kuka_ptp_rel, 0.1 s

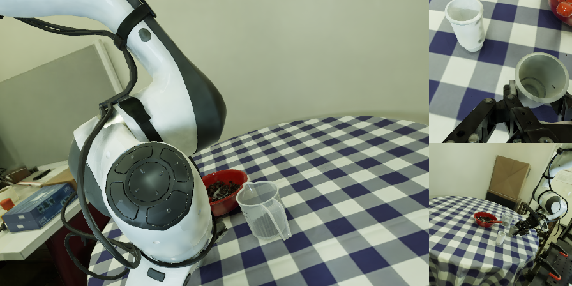R joints 6 29 -25 -147 108 127 13, 418 -38 38, 48 53 -70, 75 -66 1, 40. Camera 122 -389 362, 76 57 -30, 48 -82 -32

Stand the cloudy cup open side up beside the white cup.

PTP_REL {A1 -0.27, A2 -0.01, A3 0.21, A4 0.03, A5 -0.06, A6 0.10, A7 -0.05}
GRIP(0.0)
